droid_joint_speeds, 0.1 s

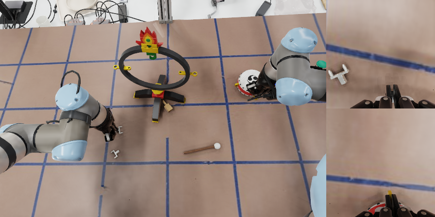R joints 78 -70 110 -131 -89 161, 564 -359 51, -1 0 -100, -12 99 0, 6. L joints -92 -101 -129 -38 84 -104, 435 202 33, 1 -9 -100, 98 21 0, 7. Camera 188 -38 806, 40 6 -92, 0 -100 -7

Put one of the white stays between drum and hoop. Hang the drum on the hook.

[0.00, 0.00, 0.00, 0.00, 0.00, 0.00, 1.00, 0.00, 0.00, 0.00, 0.00, 0.00, 0.00, 1.00]
